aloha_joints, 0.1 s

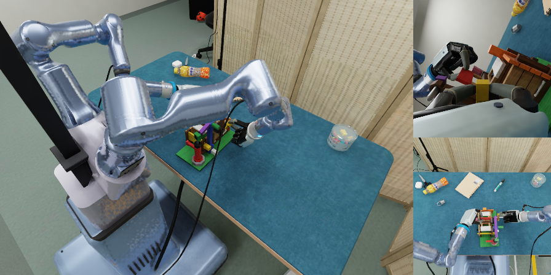R joints 65 -77 -3 -50 14 -41 33, 433 -119 124, -1 100 3, 39 3 -92, 16, tips -6 77 132, -4 117 138, -12 86 85, -30 85 81, -49 91 78. L joints -74 -93 -10 -109 14 78 10, 398 -15 155, 0 -77 -64, 100 5 -6, 6, tips -8 79 131, -6 112 138, 5 86 86, 23 87 81, 41 93 79. Camera -130 -521 780, 49 47 -73, 68 -73 0
[-1.286, -1.624, -0.166, -1.894, 0.251, 1.367, 0.178, 0.06, -0.008, 0.079, 0.131, -0.006, 0.112, 0.138, 0.005, 0.086, 0.086, 0.023, 0.087, 0.081, 0.041, 0.093, 0.079, 1.142, -1.344, -0.050, -0.873, 0.244, -0.712, 0.569, 0.16, -0.006, 0.077, 0.132, -0.004, 0.117, 0.138, -0.012, 0.086, 0.085, -0.030, 0.085, 0.081, -0.049, 0.091, 0.078]

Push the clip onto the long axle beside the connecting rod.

[-1.286, -1.624, -0.166, -1.894, 0.251, 1.367, 0.178, 0.00, -0.008, 0.079, 0.131, -0.006, 0.111, 0.137, 0.005, 0.086, 0.086, 0.023, 0.087, 0.081, 0.041, 0.093, 0.079, 1.133, -1.338, -0.046, -0.901, 0.244, -0.695, 0.557, 0.00, -0.006, 0.076, 0.132, -0.004, 0.117, 0.138, -0.012, 0.086, 0.085, -0.030, 0.085, 0.081, -0.049, 0.091, 0.078]
